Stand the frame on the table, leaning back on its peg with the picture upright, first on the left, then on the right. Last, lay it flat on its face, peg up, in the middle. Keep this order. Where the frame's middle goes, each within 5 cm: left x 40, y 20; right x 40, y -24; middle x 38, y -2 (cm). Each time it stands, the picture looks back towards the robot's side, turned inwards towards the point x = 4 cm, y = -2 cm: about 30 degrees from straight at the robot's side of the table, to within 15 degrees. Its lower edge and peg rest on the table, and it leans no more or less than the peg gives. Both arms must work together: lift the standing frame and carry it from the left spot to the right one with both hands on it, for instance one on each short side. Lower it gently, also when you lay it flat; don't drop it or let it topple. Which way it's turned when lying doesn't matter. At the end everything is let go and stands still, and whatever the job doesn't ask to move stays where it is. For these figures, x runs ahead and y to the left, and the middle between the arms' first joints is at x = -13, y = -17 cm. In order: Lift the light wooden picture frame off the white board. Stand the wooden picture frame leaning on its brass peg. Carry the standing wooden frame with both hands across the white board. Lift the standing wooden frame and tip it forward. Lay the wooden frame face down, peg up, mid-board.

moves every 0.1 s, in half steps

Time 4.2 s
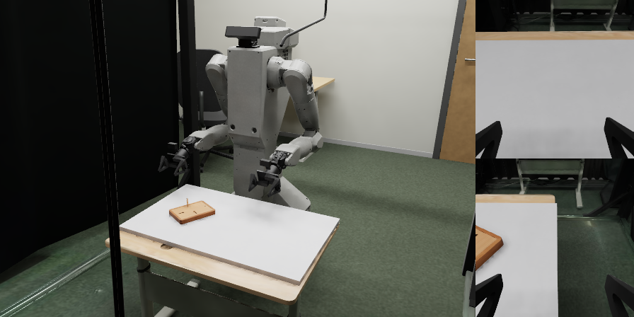C520 R416689713456536418412501548089e495676851 L522689658454539420413498549089e594675799

R518502482504494500471
R528506467511488499471 L501490497
R554504440514478497483 L501490497
R559500424517472498500 L499492498
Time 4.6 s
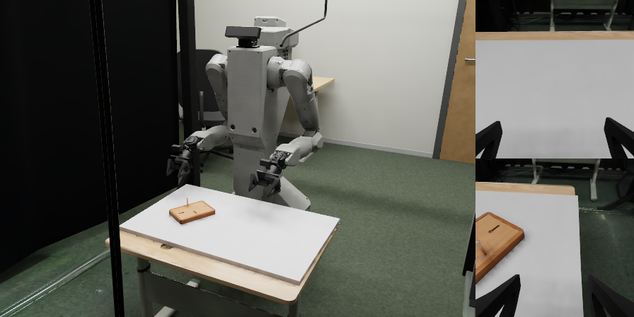C520 R426690706467544417407501538058e491678847 L522689658454539420413498549089e594675799

R565498414520468499500 L499496498
R566500411520468499500
R561498414520470499500
R558500417520472499500
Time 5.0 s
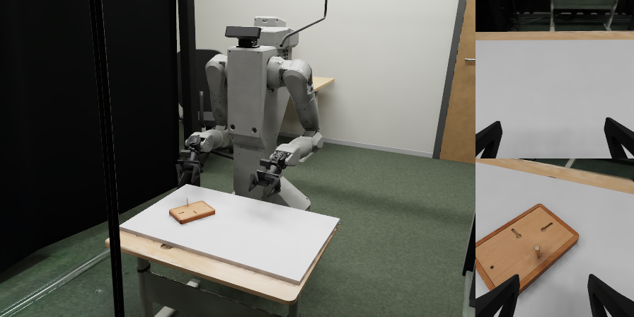C520 R442691689488557419401501515059e478683836 L522689658454539420413498549089e594675799

R540498434513480500500
R521496450507486501500
R506500477505494502500
R495506494
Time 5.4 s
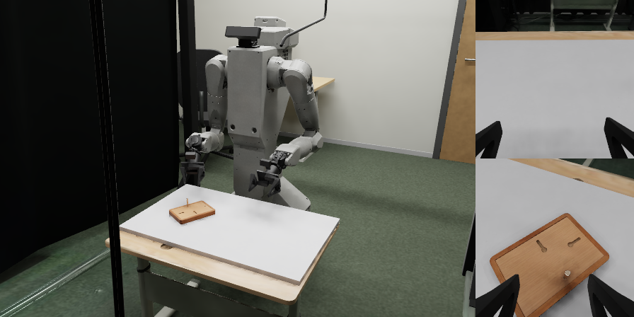C520 R449689681497561421400501505059e471685826 L522689658454539420413498549089e594675799

R491506500
R491506500
R492506502
R492506502
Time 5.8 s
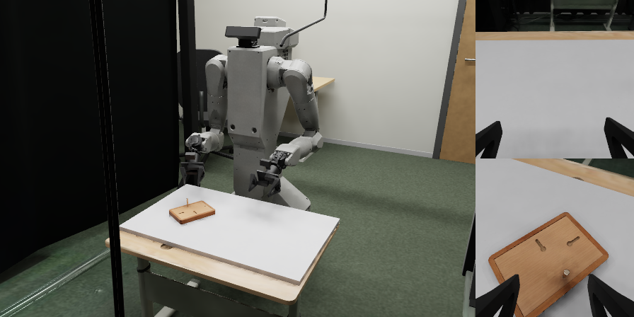C520 R448690681497562421400501505059e471685826 L522689658454539420413498549089e594675799

R494504501
hold
hold
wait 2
R496516497500500500492
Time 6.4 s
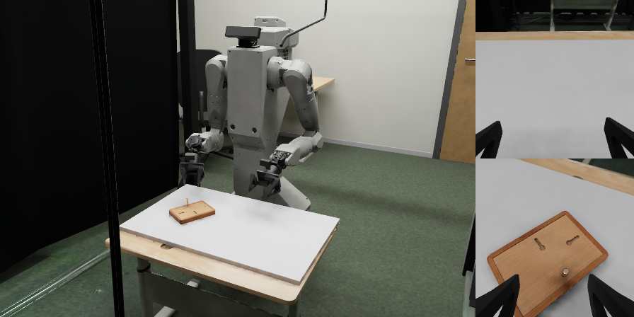C520 R448690681496562421400501505058e471685826 L522689658454539420413498549089e594675799

R491532496500500500492
R486558491500500500489
R483572489500500500494
R486570478
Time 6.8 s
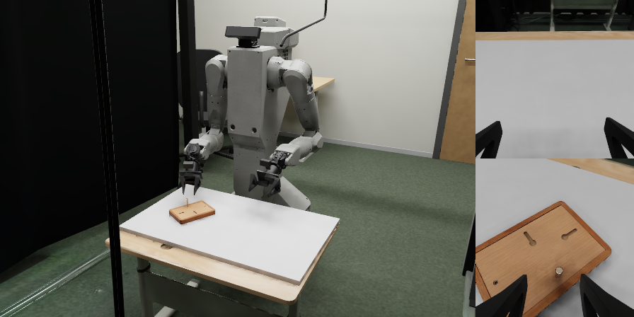C520 R445702679496562422400500506046e470685826 L522689658454539420413498549089e594675799

R489556467
R495534464
R496516466
R502504478497500499492
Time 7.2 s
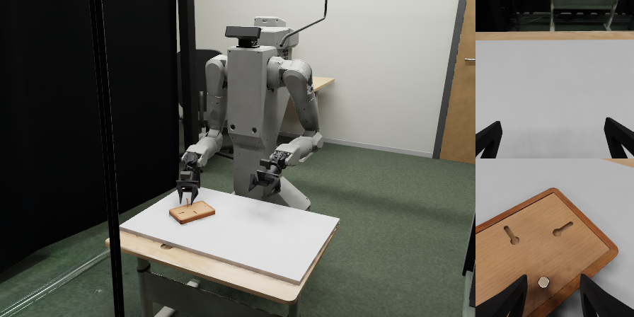C520 R443710674495563422400500506044e469685822 L522689658454539420413498549089e594675799

R503498489497500499492
R503498496499500498485
R502498499500500500485
R502498499500500500485
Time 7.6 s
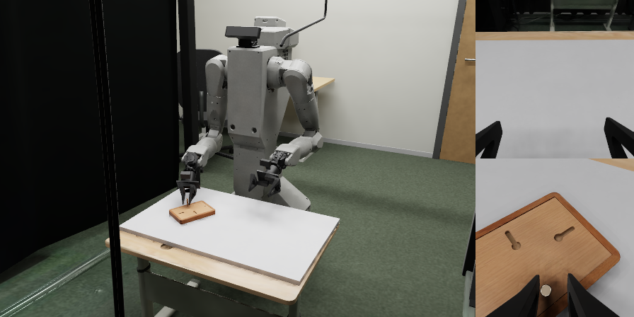C520 R443709673495562422400500506022e469685821 L522689658454539420413498549089e594675799

R502498499500500500486
R502498499500500500488
R502498499500500500491
R500500500500500500494
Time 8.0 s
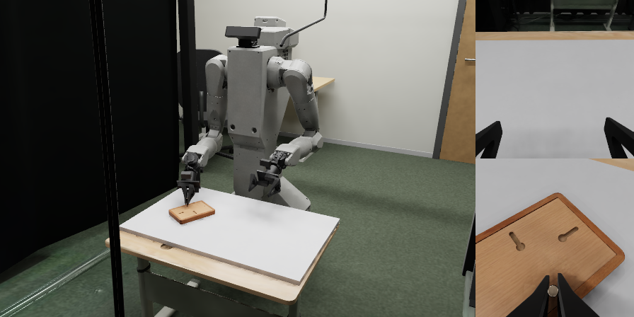C520 R444709673496562422400501505007e470685821 L522689658454539420413498549089e594675799

R500500500500500500495
R500500500500500500495
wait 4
R502472499500498500494 L504500500492508497475
R504444498499496498494 L511500499486514494475
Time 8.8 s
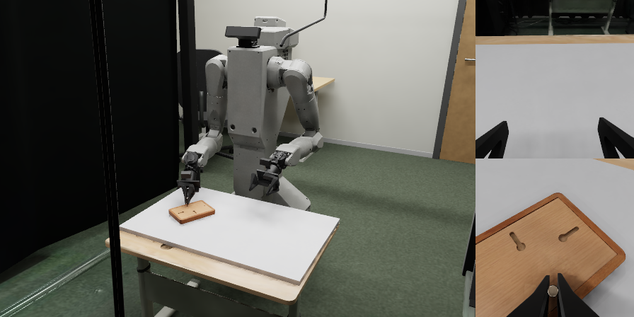C520 R444709674496563422400501506007e470685821 L521688658452537420414497550078e594675799

R519430492497476495494 L520502499476524488487
R537426480494458492494 L530508498470530482500
R534446478495450494494 L533508498467534481500
R526468477493450495494 L533508498467534481500
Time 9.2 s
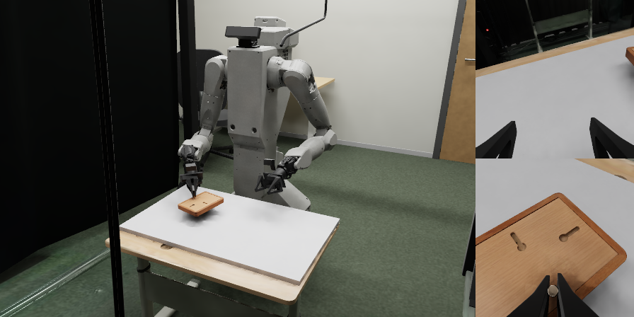C520 R454699672523562425403508477007e454683818 L526687657438523425427519566064e613671793

R531482477494450492494 L530508500467534481500
R534488478496450493494 L528508501467534481500
R536486474494450492494 L529506498466534482500
R541482470493450490494 L529506498466534482500
